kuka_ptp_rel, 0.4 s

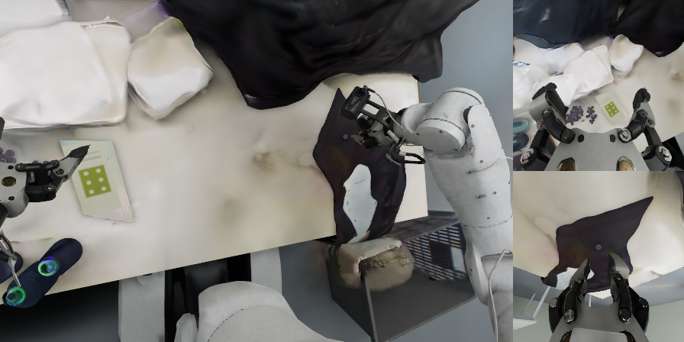R joints -53 -45 51 -90 -42 -25 87, 402 -305 87, 4 2 -100, 79 -61 1, 31. L joints 109 -80 -121 -134 53 -30 -61, 357 342 262, 78 -22 -59, -29 -96 -3, 120. Camera 309 192 717, -1 -33 -94, 0 -94 33

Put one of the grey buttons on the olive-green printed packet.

R: PTP_REL {A1 1.53, A2 0.96, A3 -4.71, A4 2.59, A5 0.13, A6 -0.19, A7 -4.19}
R: GRIP(29.9)
